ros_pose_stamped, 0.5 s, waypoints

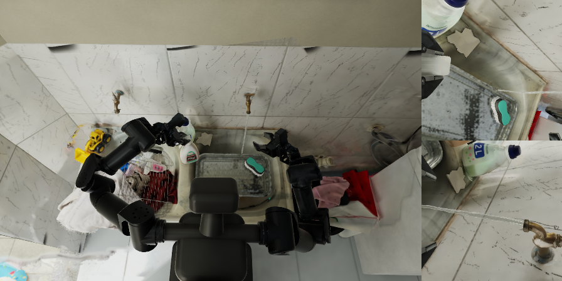R 477 -229 226, 67 62 -41, 67 -74 0, 71. L 467 137 231, 28 -57 -77, -90 -44 0, 23. Camera -147 -4 1326, 49 1 -87, 2 -100 0
right_pose: {position: {x: 0.4773, y: -0.2293, z: 0.2258}, orientation: {x: -0.784, y: -0.303, z: -0.505, w: 0.197}}
right_gripper: {position: 0.0712}
left_pose: {position: {x: 0.4673, y: 0.1369, z: 0.2312}, orientation: {x: 0.800, y: -0.495, z: 0.287, w: 0.181}}
left_gripper: {position: 0.0231}

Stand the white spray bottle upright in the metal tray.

right_pose: {position: {x: 0.4774, y: -0.2295, z: 0.2260}, orientation: {x: -0.784, y: -0.303, z: -0.505, w: 0.197}}
right_gripper: {position: 0.0720}
left_pose: {position: {x: 0.4674, y: 0.1347, z: 0.2349}, orientation: {x: 0.797, y: -0.496, z: 0.292, w: 0.181}}
left_gripper: {position: 0.0000}
